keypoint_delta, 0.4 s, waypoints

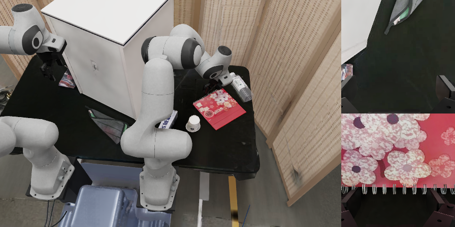R 236 1186 966, -5 100 7, -83 -1 -56, 70. L -512 876 824, 0 100 2, -13 2 -99, 85. Camera 1200, 0 83 56, 100 0 0

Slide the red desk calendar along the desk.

R517498473513500494498501501
